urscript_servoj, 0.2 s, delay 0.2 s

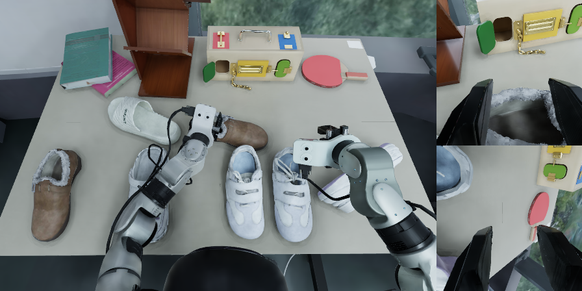R joints -71 -82 46 -12 1 28 56, 379 -209 200, 69 11 -72, 71 11 70, 38. L joints -63 22 -36 25 -47 23 25, 485 51 130, 95 -17 -26, -20 -98 -10, 44. Camera 89 6 688, 47 3 -88, 7 -100 0
servoj([-1.2462, -1.4244, 0.8005, -0.2032, 0.0125, 0.4853, 0.9766]) # right
rq_move(136) # right
servoj([-1.1000, 0.3873, -0.6298, 0.4330, -0.8140, 0.4035, 0.4392]) # left
rq_move(116) # left

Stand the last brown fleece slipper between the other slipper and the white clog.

servoj([-1.1073, 0.2553, -0.4638, 0.4409, -0.9693, 0.4472, 0.6806]) # left
rq_move(115) # left
